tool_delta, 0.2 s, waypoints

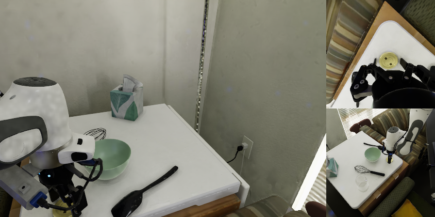R -228 485 373, 0 100 0, -84 0 55, 86. Camera 492, 2 45 89, 100 -4 0

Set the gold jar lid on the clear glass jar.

R500500500500500500460
